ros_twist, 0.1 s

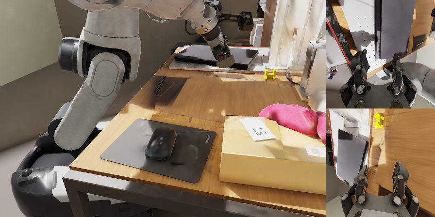R 361 -233 93, 58 26 -78, -16 -89 -42, 71. L 371 214 118, 17 -62 -76, -44 -74 50, 66. Camera 96 -1024 325, 4 89 -46, 100 -6 -4

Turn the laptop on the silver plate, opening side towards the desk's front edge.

right_twist: {linear: {x: 0.141, y: 0.231, z: -0.016}, angular: {x: 0.30, y: -0.11, z: -0.76}}
right_gripper: {position: 0.070}
left_twist: {linear: {x: -0.047, y: -0.061, z: -0.075}, angular: {x: -0.26, y: 0.32, z: -0.24}}
left_gripper: {position: 0.065}
